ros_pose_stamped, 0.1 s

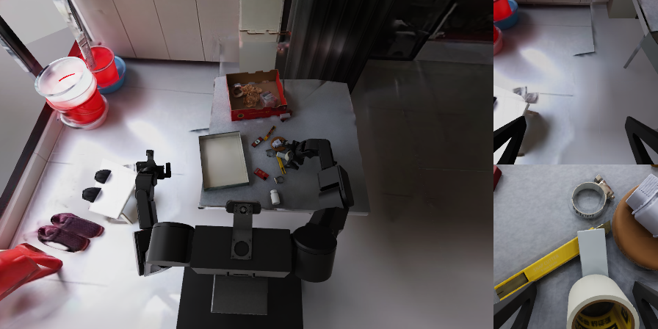R 540 -203 15, 12 50 -86, 97 -24 0, 93. L 432 408 100, 78 3 -62, 2 -100 -3, 99. Camera -160 -11 1255, 47 1 -88, 4 -100 1
right_pose: {position: {x: 0.5400, y: -0.2030, z: 0.0151}, orientation: {x: -0.760, y: -0.593, z: -0.210, w: 0.164}}
right_gripper: {position: 0.0931}
left_pose: {position: {x: 0.4323, y: 0.4075, z: 0.0996}, orientation: {x: -0.901, y: -0.002, z: -0.434, w: 0.016}}
left_gripper: {position: 0.0991}

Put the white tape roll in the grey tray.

right_pose: {position: {x: 0.5417, y: -0.2090, z: 0.0151}, orientation: {x: -0.765, y: -0.590, z: -0.207, w: 0.157}}
left_pose: {position: {x: 0.4321, y: 0.4076, z: 0.0995}, orientation: {x: -0.900, y: -0.002, z: -0.435, w: 0.016}}
left_gripper: {position: 0.0990}
